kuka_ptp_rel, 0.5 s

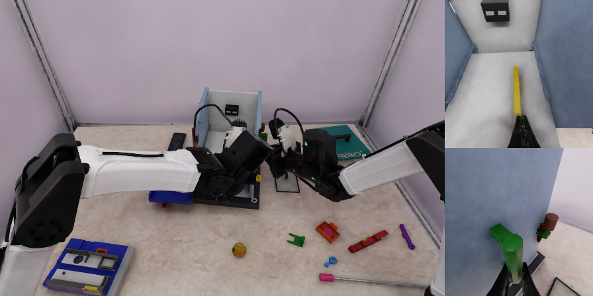R joints 31 108 51 43 -7 -2, 436 -117 134, 76 59 -27, 61 -79 0, 14. L joints -62 122 97 -18 -43 -33, 364 -33 164, 85 -15 -50, -16 -99 1, 2. Camera -174 19 664, 76 -2 -65, -2 -100 0

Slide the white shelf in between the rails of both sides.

R: PTP_REL {A1 1.55, A2 -2.40, A3 -3.22, A4 0.87, A5 1.11, A6 0.61}
R: GRIP(0.0)
L: PTP_REL {A1 -0.18, A2 0.12, A3 0.25, A4 -0.24, A5 -0.14, A6 -0.17}
L: GRIP(2.1)
